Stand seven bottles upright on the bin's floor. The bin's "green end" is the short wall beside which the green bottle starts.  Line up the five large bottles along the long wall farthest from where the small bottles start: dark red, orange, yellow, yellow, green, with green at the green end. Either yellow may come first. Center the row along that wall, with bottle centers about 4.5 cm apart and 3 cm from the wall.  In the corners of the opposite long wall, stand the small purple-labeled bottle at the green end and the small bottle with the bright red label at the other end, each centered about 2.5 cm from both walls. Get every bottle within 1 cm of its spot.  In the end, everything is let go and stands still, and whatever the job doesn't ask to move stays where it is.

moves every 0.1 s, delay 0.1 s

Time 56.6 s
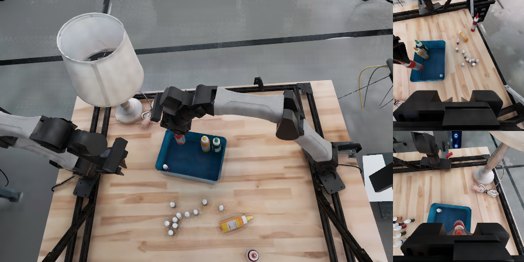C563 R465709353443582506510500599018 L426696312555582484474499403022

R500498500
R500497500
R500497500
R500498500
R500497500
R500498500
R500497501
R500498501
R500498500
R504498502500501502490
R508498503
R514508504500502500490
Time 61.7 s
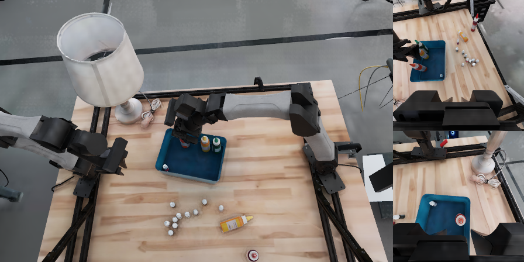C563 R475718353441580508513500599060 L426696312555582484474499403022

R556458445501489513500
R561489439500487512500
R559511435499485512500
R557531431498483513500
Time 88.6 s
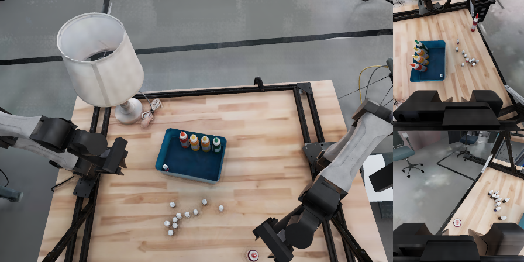C563 R533707254439566456442501581050 L426696312555582484474499403022

R499527506503508498500
R500519510502507499500
R501512509501506499500
R502510509501505499500
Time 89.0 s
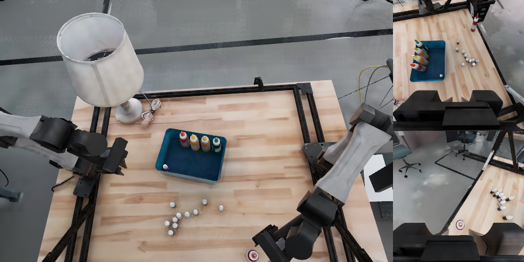C563 R532712251438566458445501583050 L426696312555582484474499403022

R504510510502504499500
R504511509502504499500
R504511509502503499500
R504511509502503499500
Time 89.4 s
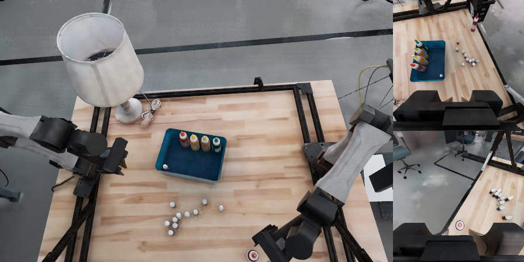C563 R532712252437566459446501584050 L426696312555582484474499403022

R504508507501503499500
R503503504
R501499502
R500497501
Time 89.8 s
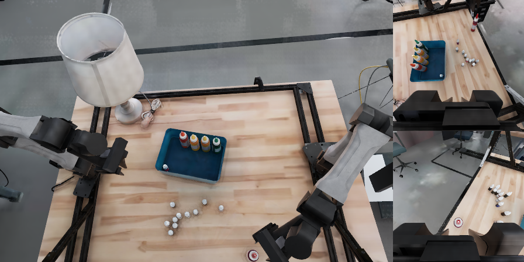C563 R533715254437568462448500586050 L426696312555582484474499403022

R500496500
R500496500
R500496500
R500496500
R500497500
hold
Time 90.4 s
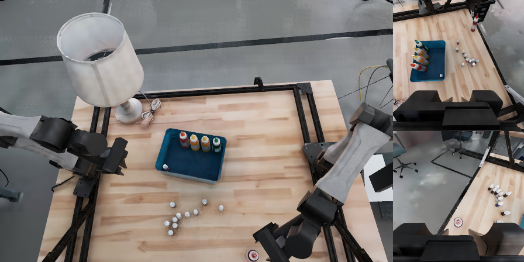C563 R533715254437567462449500586050 L426696312555582484474499403022

hold
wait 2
R494517497502500499500
R488533495503500498500
R486543494504500497500
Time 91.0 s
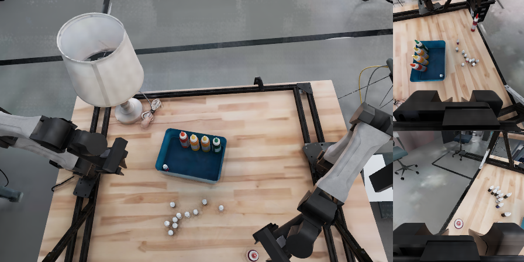C563 R531714252435565460449502586050 L426696312555582484474499403022

R489551497506499496500
R491536499505499497500
R493520499503499499500
R495511500
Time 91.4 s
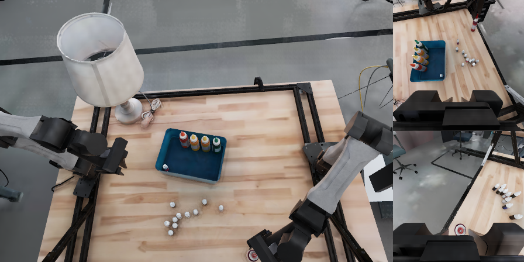C563 R528724249435566461449501586050 L426696312555582484474499403022

R496511502502499499500
R498513504504499498500
R498513504504499498500
R498512504504499498500
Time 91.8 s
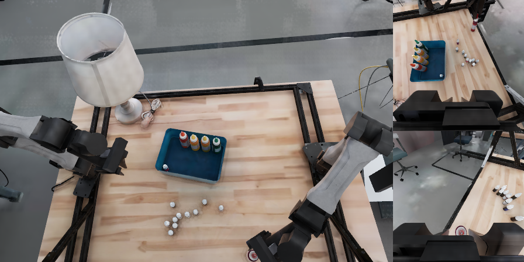C563 R528723249435564460449502586050 L426696312555582484474499403022

R498512504504499498500
R498512503503499498500
R499509502502499498500
R500504501
hold
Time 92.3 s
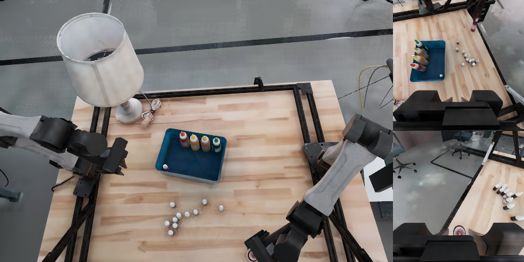C563 R527726250436566461448500586050 L426696312555582484474499403022

hold
hold
R500500500500500500460
R500500500500500500460
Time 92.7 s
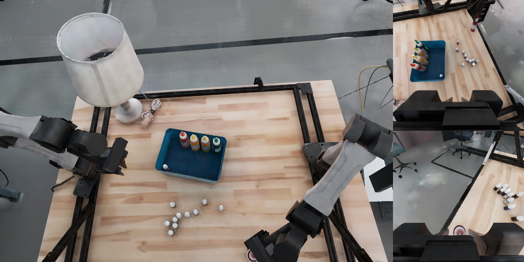C563 R527726250436567461448500585043 L426696312555582484474499403022

R500500500500500500464
R499500500500501500482
R499500500500501500482
R499500500500501500482
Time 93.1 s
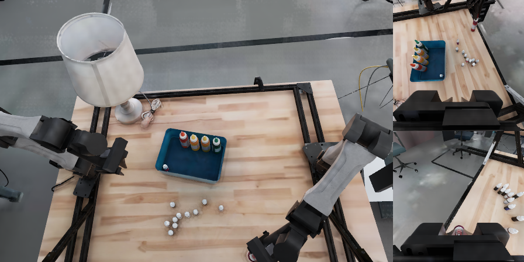C563 R527726250437567461448500585018 L426696312555582484474499403022

R487475505496502504490
R474449509492503508490
R462437529493505508490
R454426540493505510490
R450421546492505511490
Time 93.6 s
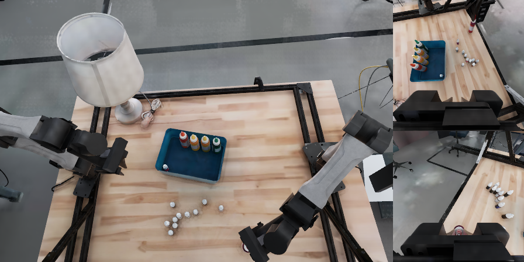C563 R521722259435568466453500588018 L426696312555582484474499403022

R451425549494504510490
R452442551497504507490
R452456552498504505490
R451461554499505504490
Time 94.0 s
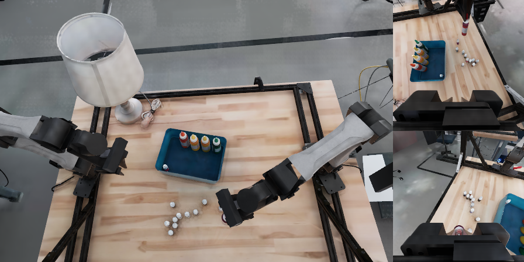C563 R505708280430566473464500593018 L426696312555582484474499403022

R450466555499506504490
R449472556499507504490
R450474557499508505490
R448476558499508505490
